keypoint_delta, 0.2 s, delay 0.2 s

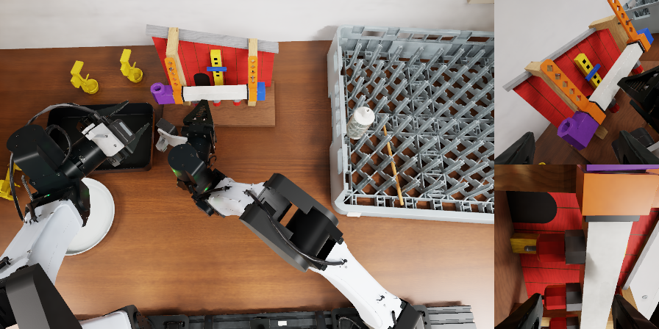R -100 692 410, 11 3 99, -1 -100 3, 46. L -225 579 328, 60 15 78, 62 53 -58, 55. Camera 792, 0 93 36, 100 0 0

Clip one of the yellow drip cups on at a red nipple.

R549455475496547482517542505 L496501524478509516480531502
